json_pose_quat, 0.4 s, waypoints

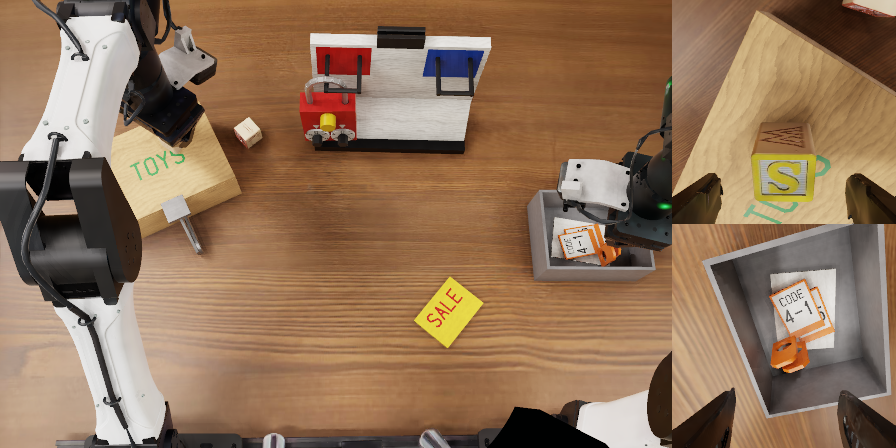R 276 -327 143, 0 0 -100, 96 -28 0, 49. L 438 258 111, 1 1 -100, -57 -82 -1, 57. Camera 12 24 910, 33 0 -94, -2 -100 -1
{"right": {"position": [0.276, -0.327, 0.143], "rotation": [0.000, -0.799, -0.601, -0.001], "gripper": 0.049}, "left": {"position": [0.438, 0.258, 0.111], "rotation": [0.004, -0.954, 0.298, -0.003], "gripper": 0.057}}

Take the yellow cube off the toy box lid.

{"right": {"gripper": 0.050}, "left": {"position": [0.436, 0.259, 0.081], "rotation": [0.001, -0.954, 0.300, 0.008], "gripper": 0.058}}
